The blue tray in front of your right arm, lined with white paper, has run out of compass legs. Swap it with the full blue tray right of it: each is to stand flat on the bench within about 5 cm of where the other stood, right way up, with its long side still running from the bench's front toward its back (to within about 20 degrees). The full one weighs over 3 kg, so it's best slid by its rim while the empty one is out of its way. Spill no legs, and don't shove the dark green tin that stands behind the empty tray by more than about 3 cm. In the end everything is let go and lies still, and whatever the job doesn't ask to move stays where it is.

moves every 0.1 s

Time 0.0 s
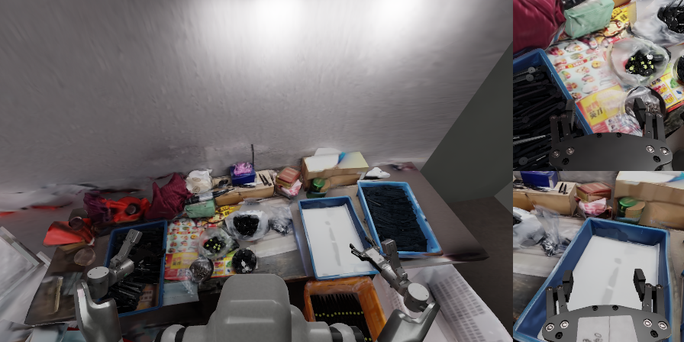C547 R605738368463526589592498539071e586759255 L395745368534559573592494463070e394743255

R491506505496500498481
R482512511492500496482
R469518517488500494488e518490499
R462523521485500492500e523488506
R456527521483499491500
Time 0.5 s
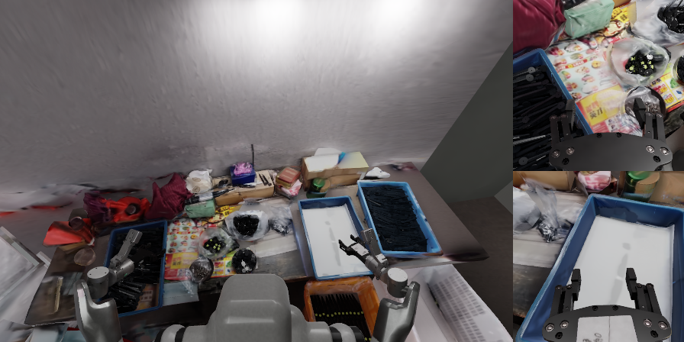C547 R594748376468547582593499537053e593755257 L395745368534559573592494463070e394743255

R457524523484499491500
R456522523486500490500
R458523522486502489500
R472510514493500494500
R477521513489505488500e552446533
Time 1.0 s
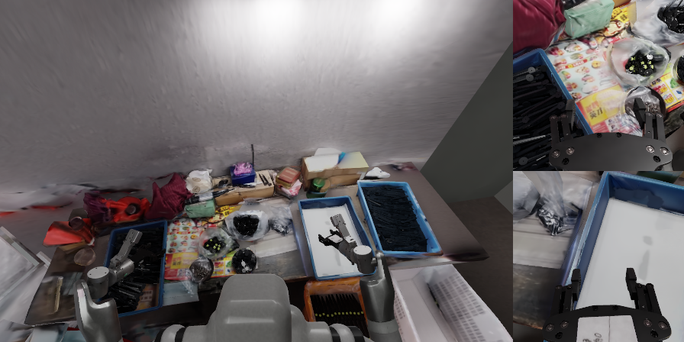C547 R577756387476565572594496535053e606748271 L395745368534559573592494463070e394743255

R470530517486507484500e539450557
R466532519486510480500e519464575
R466535520486513476500e500476587
R467537519486515473500e479489593
R466537520486516470500e486454609
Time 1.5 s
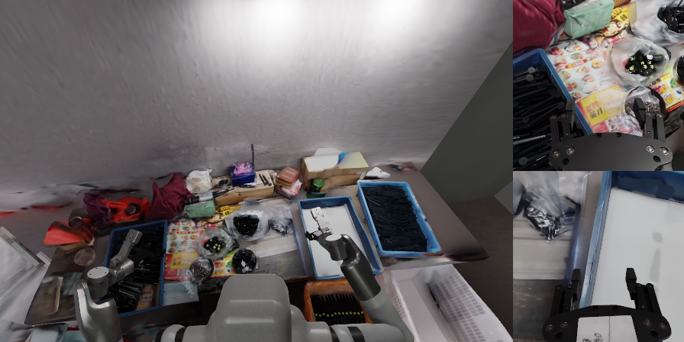C547 R564765396492575566596488525053e612738291 L395745368534559573592494463070e394743255

R471538517485516470500e489419615
R488538512485518468500e484395613
R515535507487520470500e484398591
R537532505490522471500e483410569
R547520506494519476500e487431545
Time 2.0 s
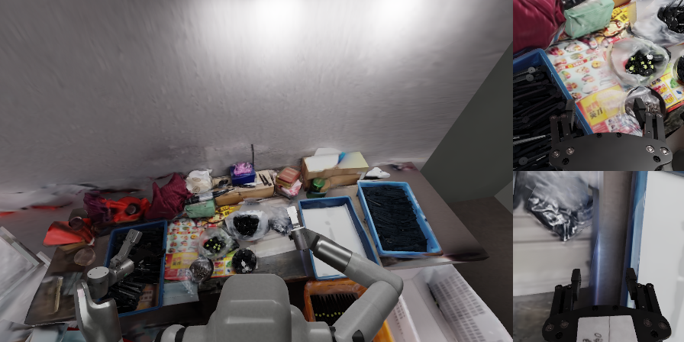C547 R553778399516584552595473515053e609719320 L395745368534559573592494463070e394743255

R542506507498512483500e492455524
R519495508502503493500
R502498502
hold
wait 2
R504508500498502498500
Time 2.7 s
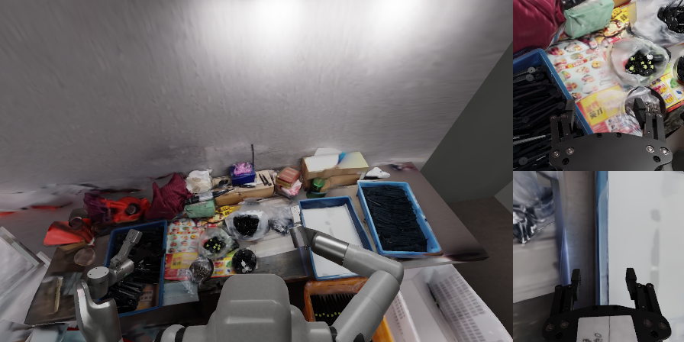C547 R561779400529582550592463508053e607709325 L395745368534559573592494463070e394743255

R508516500497504496500
R508520500498503497500
R508519501499501498500
R507517500e497493504
R506515499e497489505
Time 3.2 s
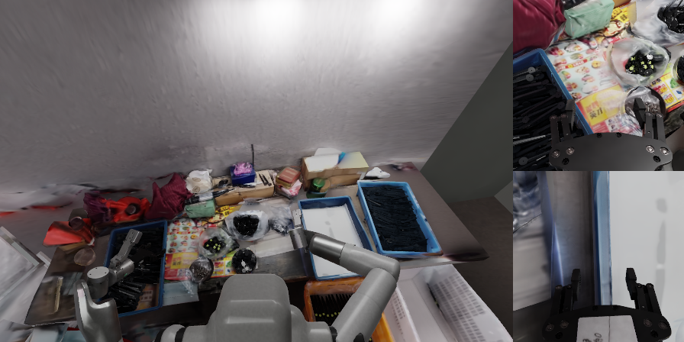C547 R564788400533582546592460506053e605709327 L395745368534559573592494463070e394743255

R506508502
R504506502
R501504501
R501503499e498496503
R501503499e498496502
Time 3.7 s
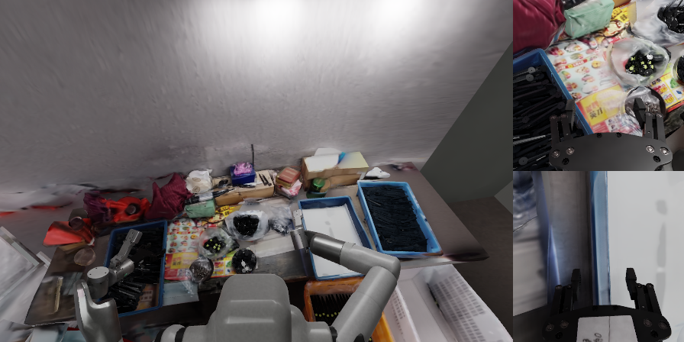C547 R566789401533582547591460506053e605707328 L395745368534559573592494463070e394743255

R502503498
R502503498
R501503498
R501503498
R502503498
R502503498499501499460
R501503498499501500460
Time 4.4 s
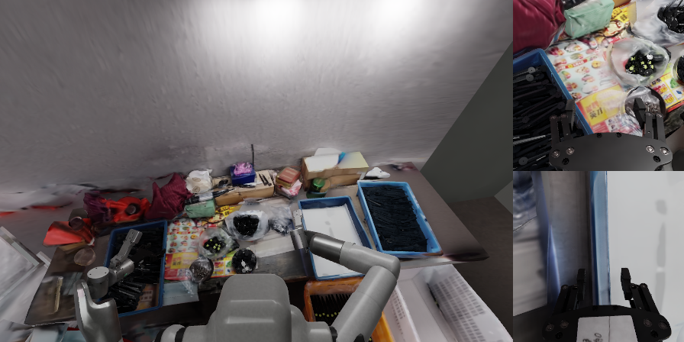C547 R566789401533582547591460506041e605706328 L395745368534559573592494463070e394743255

R501503498499500500460
R501503498499500500477
R503502499500500499485
R503502499500500499485
R502502499499501499485
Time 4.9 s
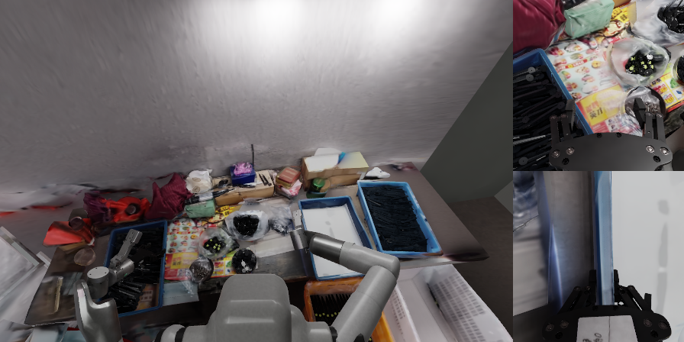C547 R565790401533582547591460506016e605706328 L395745368534559573592494463070e394743255

R503490499
R505478499500500499490
R504466503
R503461505502499499490e505476498
R502458505e504472498
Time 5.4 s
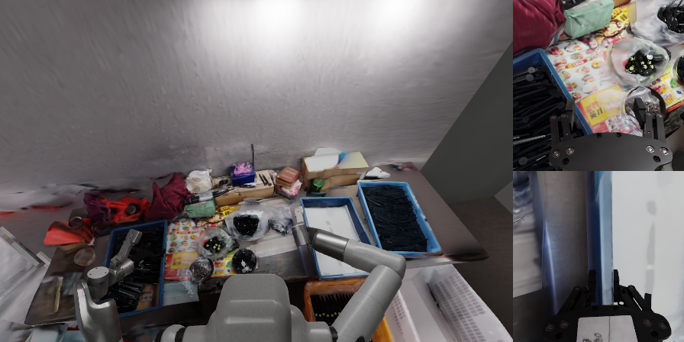C547 R567779399534583545591459508017e607699327 L395745368534559573592494463070e394743255

R504457505503499498490
R506453506504499498490
R507450505504499498490
R508445506504498498490e505463490
R510442506504498498490
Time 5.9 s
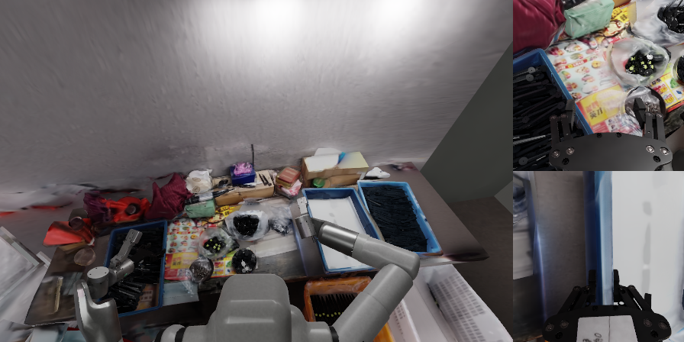C547 R569758399534581547590457510017e609687323 L395745368534559573592494463070e394743255

R509451506505499498490
R507463505505499498490
R503480503
R502489504e499491498
R501495502e498493499
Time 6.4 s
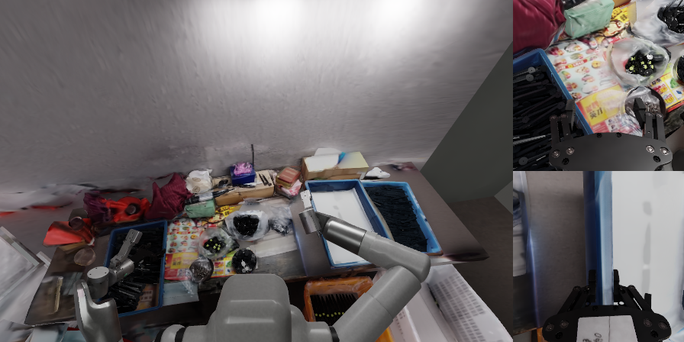C547 R572748399535579550589455509017e611679320 L395745368534559573592494463070e394743255

R500494503
R499494503
R499494503
R500495503
R500497502
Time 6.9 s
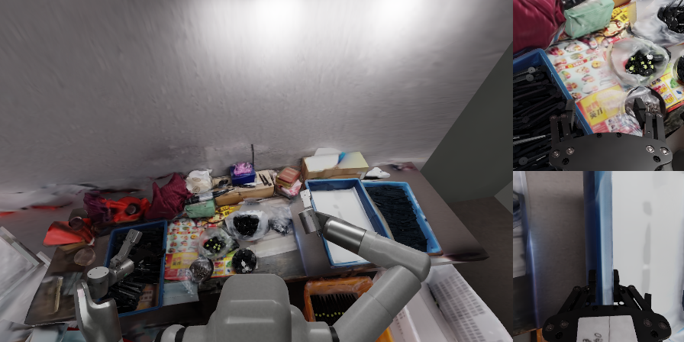C547 R571747400535579551589455509017e610679320 L395745368534559573592494463070e394743255

R501498501
hold
hold
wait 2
R514500503499501500490
R527501506499502499490
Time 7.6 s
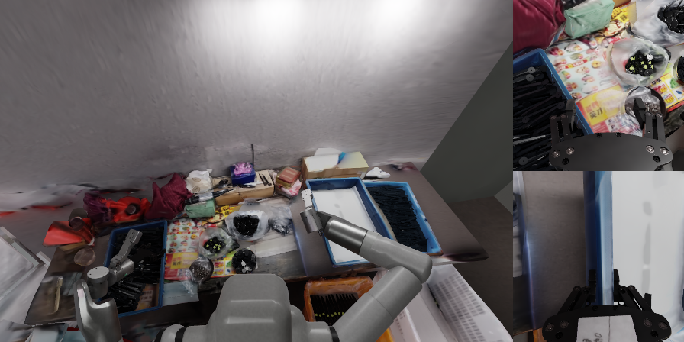C547 R575746401536579550588454509017e611679318 L395745368534559573592494463070e394743255

R545501509499505499490
R554503510498505498490e512498483
R560503511499506498490e511497484
R560501512499506498490
R560503511499506498490
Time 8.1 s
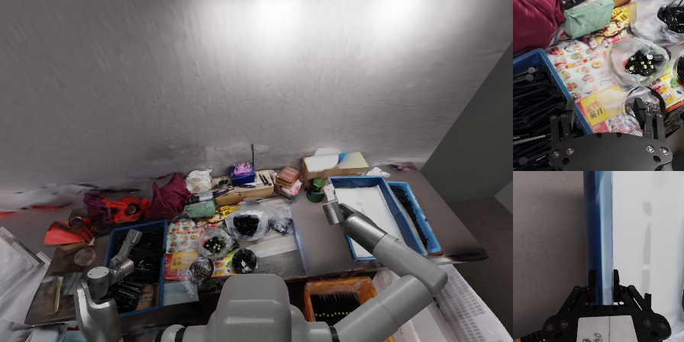C547 R602746406542578546587451504017e617680311 L395745368534559573592494463070e394743255

R559504511499506498490
R558507510498505499490
R559507510499504499490
R559508510499504499490
R558508510499504500490
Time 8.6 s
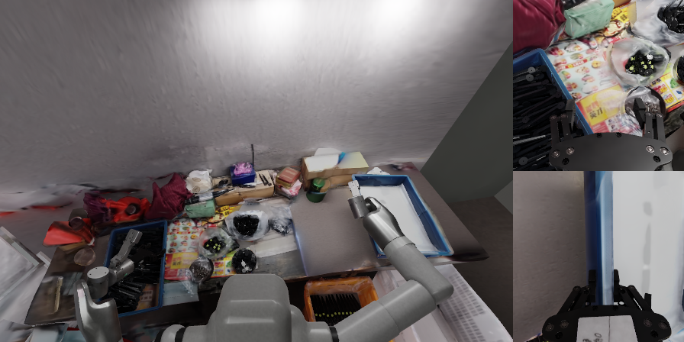C547 R632748411547577543586448500017e619683308 L395745368534559573592494463070e394743255

R558509509499503500490
R560509509
R558510509499503499490
R555510510499503499490
R541517508
